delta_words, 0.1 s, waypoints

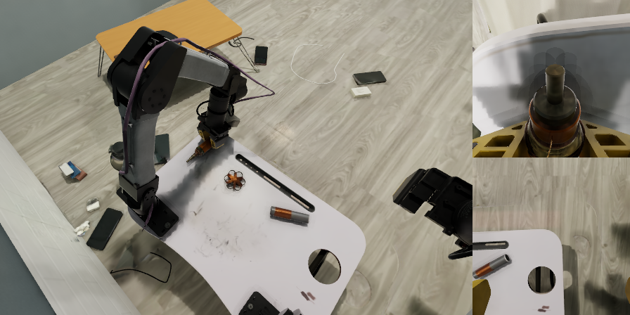R 311 354 99, 30 89 34, 75 0 -66, 94. L -85 651 430, -22 95 -24, 74 0 -68, 29. Camera 914, 0 87 50, 100 0 0

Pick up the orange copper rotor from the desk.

R close 3 L up 3 tipaway 0 close 29
